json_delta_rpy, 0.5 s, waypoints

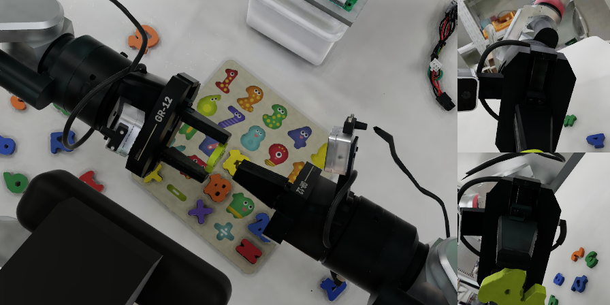R 237 -13 176, -2 100 -4, 58 -2 -81, 0. L 234 37 190, 1 -100 0, -91 -1 -41, 38. Camera 148 -45 826, 15 10 -98, 54 -84 0

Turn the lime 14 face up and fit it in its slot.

{"right": {"position": {"x": 68.0, "y": -56.0, "z": -115.1}, "rotation": {"roll": -32.1, "pitch": -39.2, "yaw": 28.4}}, "left": {"rotation": {"roll": 0.0, "pitch": 0.0, "yaw": 0.1}, "grip": 0.32}}
